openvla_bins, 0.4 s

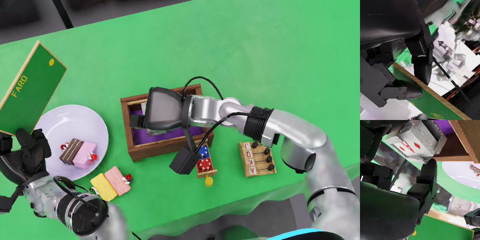R -54 8 711, -24 7 97, -97 5 -24, 54, tips 12 47 133, 10 112 129, -32 41 64. L -303 17 593, 33 -84 -43, 87 45 -20, 5, tips 7 -79 119, 7 -90 127, -39 -44 57. Camera 771, 0 -40 -92

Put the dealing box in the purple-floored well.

128 135 145 127 128 129 96 128 128 128 128 128 128 128 128 128 128 128 128 128 128 128 0 128 128 128 128 128 128 128 128 128
